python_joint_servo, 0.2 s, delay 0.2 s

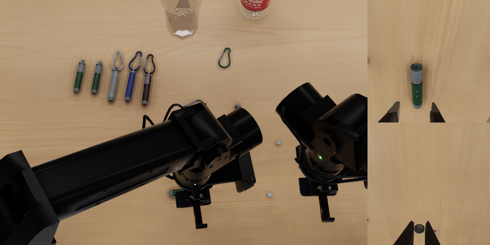R joints 36 81 53 -60 2 125, 188 -176 63, 0 0 -100, -100 0 0, 8. L joints -58 109 80 -64 -3 25, 183 30 48, -2 9 -100, -99 -11 1, 25. Camera 0 2 864, 35 4 -94, -2 -100 -5
right.servo_j([0.623, 1.408, 0.931, -1.049, 0.043, 2.174])
right.gripper.move(0.008)
left.servo_j([-1.005, 1.903, 1.395, -1.125, -0.059, 0.440])
left.gripper.move(0.025)

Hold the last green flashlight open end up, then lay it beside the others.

right.gripper.move(0.000)
left.servo_j([-1.001, 1.905, 1.332, -1.048, -0.064, 0.464])
left.gripper.move(0.026)
